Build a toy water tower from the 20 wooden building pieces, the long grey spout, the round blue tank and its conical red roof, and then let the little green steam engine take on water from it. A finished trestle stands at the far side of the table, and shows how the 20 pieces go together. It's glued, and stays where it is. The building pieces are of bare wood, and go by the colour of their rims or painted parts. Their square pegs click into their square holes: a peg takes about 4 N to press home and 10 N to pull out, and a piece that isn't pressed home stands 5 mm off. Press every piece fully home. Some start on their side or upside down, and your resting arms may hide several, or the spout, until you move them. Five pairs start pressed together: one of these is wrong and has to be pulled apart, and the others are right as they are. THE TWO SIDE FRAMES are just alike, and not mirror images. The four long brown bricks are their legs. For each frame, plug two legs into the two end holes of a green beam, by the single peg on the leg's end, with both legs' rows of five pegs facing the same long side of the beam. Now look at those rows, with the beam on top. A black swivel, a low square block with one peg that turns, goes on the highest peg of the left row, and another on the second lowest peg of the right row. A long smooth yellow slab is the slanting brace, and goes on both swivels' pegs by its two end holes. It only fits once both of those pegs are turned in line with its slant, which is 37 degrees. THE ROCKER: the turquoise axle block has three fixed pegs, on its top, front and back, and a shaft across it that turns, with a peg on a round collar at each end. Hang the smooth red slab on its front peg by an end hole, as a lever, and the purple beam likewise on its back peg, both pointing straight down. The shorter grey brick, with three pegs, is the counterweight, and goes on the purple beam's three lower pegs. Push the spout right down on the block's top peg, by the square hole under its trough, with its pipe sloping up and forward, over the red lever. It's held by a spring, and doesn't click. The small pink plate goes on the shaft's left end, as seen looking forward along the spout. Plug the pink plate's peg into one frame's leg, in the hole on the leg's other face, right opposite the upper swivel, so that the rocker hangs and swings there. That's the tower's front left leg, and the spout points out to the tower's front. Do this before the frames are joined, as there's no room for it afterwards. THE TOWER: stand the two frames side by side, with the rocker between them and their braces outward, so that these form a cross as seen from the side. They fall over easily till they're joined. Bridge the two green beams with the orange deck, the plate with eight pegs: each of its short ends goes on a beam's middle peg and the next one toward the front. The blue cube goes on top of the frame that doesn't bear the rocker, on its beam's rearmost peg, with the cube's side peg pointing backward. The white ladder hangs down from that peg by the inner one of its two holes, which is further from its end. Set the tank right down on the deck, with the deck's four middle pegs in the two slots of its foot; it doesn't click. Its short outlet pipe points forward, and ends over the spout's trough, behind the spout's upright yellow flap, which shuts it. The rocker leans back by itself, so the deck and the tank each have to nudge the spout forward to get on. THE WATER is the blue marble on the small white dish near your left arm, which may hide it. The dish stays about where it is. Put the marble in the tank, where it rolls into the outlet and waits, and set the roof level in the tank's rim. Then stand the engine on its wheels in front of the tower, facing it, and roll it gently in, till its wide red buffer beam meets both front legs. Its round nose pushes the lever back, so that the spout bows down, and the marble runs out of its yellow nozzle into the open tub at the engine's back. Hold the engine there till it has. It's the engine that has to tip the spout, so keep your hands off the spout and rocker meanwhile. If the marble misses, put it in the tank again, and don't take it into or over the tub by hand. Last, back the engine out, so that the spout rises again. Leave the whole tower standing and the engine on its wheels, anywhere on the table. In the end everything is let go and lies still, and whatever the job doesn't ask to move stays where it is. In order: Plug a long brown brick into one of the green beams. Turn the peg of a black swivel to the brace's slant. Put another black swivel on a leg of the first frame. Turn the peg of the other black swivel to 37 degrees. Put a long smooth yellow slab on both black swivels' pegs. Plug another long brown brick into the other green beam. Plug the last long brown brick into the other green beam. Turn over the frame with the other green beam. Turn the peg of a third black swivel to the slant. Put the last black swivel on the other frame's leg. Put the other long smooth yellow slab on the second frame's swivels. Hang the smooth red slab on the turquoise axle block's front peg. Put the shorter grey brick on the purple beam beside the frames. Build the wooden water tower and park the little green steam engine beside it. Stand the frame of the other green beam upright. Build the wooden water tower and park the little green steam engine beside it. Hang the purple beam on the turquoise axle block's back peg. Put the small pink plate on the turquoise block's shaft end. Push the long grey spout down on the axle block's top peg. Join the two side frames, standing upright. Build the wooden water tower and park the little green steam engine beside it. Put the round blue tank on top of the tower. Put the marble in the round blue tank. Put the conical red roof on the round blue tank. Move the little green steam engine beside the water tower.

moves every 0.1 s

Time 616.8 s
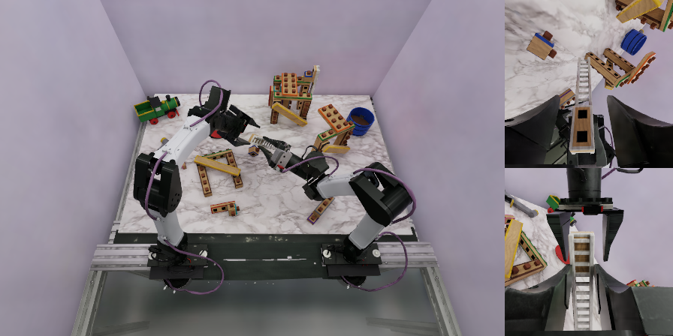C561 R512683380414483548546435560031 L507688393556574538548434558066

R501502500 L499501496
L499501496
L499502496
L499501496
R500502499 L500501496
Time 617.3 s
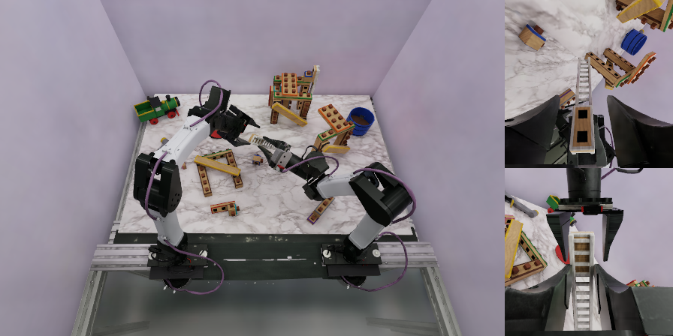C561 R512683380414483548546435560031 L506689392556574538548434558066

L500501496
L501500497
hold
hold
hold
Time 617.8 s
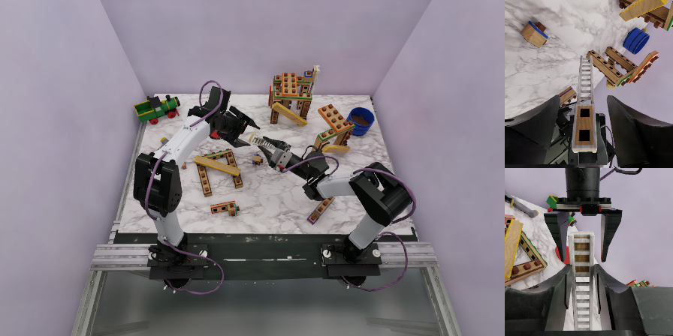C561 R512683380414483548546435560031 L506689392556574536548435559066

hold
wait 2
L491492492501503502500
R500501500 L482484483501506504500
R502513503494502498490 L462474479510509508500
R504525507487505496490 L445462479520511511500
